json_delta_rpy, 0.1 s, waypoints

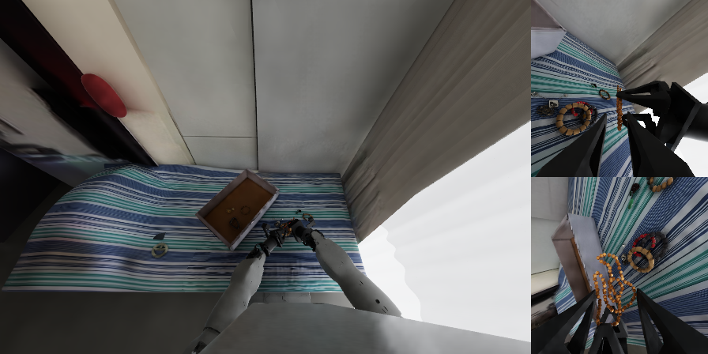R 457 -90 159, 53 35 -77, -62 -47 -63, 58. L 437 -47 167, 69 -70 -17, -37 -55 75, 30. Base. Camera 159 58 1041, 59 0 -81, 0 -100 0

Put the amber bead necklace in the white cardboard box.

{"right": {"position": {"x": 0.1, "y": -0.6, "z": -0.2}, "rotation": {"roll": -0.7, "pitch": -0.1, "yaw": 0.3}, "grip": 0.58}, "left": {"position": {"x": 1.3, "y": -1.6, "z": 0.0}, "rotation": {"roll": -0.2, "pitch": 0.9, "yaw": -0.1}, "grip": 0.28}, "base": {"forward": -0.7, "left": 0.0, "turn_left": 0.1}}
